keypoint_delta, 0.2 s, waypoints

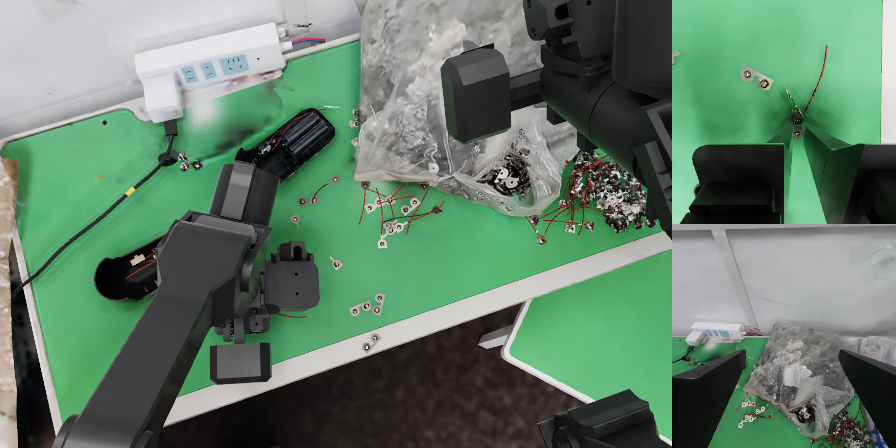R 151 471 277, -25 62 75, 95 0 31, 86. L -105 755 98, 0 100 0, 6 0 -100, 7. Camera 767, 0 97 25, 100 0 0

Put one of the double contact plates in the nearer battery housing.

R500500500500499500500500500 L500497500500499505500499495
